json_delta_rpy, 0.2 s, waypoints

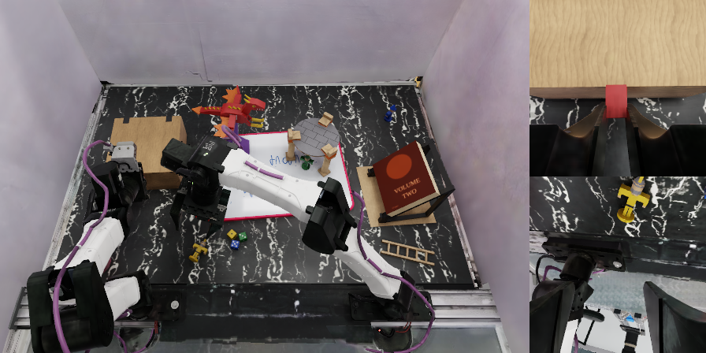R 153 174 147, -10 27 -96, -18 -95 -25, 67. L 313 348 89, 86 4 -51, 5 -100 0, 18. Camera -168 12 930, 51 -1 -86, 0 -100 1

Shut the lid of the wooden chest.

{"right": {"position": {"x": 12.0, "y": 0.0, "z": -64.0}, "rotation": {"roll": -9.9, "pitch": 4.9, "yaw": -12.2}, "grip": 0.74}, "left": {"position": {"x": 2.5, "y": 0.0, "z": 2.6}, "rotation": {"roll": -0.2, "pitch": -1.3, "yaw": 0.3}, "grip": 0.15}}
